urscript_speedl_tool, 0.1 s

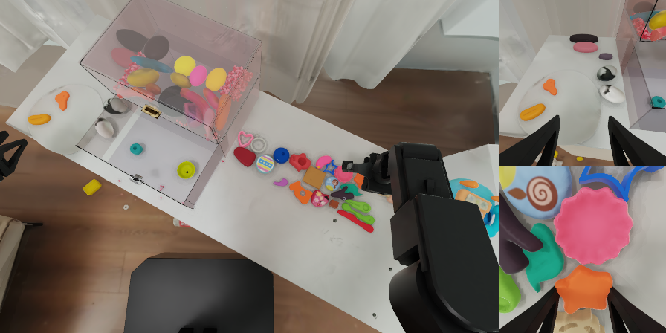R 347 674 129, 0 100 0, 20 0 98, 49. L -553 521 193, 33 46 82, 93 1 -38, 50. Camera 686, 1 97 24, 100 -1 0

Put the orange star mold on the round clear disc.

speedl(in_tool([0.054, 0.012, -0.136, -0.08, 0.07, 0.01]), a=5) # right
rq_move(146) # right
speedl(in_tool([0.018, 0.139, -0.009, -0.02, 0.21, 0.27]), a=5) # left
rq_move(66) # left
